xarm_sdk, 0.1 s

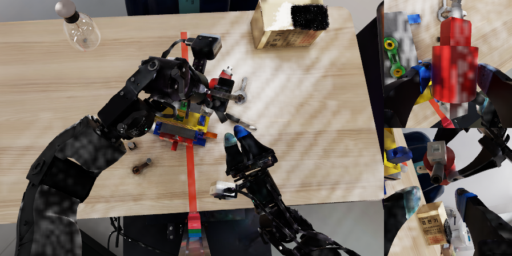R 263 -92 207, 93 38 1, 10 -29 95, 38. L 348 -64 205, 16 -48 -86, -42 -83 38, 50. Camera 154 1 750, 22 -2 -98, -5 -100 1
right.set_servo_cartesian([262.7, -92.2, 207.4, 89.2, -17.6, 112.4])
right.set_gripper_position(344)
left.set_servo_cartesian([348.3, -64.1, 205.2, 156.4, -19.6, -18.5])
left.set_gripper_position(452)

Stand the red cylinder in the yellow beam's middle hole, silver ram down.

right.set_servo_cartesian([263.6, -90.1, 209.3, 89.0, -15.5, 111.4])
right.set_gripper_position(342)
left.set_servo_cartesian([351.4, -71.9, 211.2, 156.0, -20.4, -17.9])
left.set_gripper_position(79)
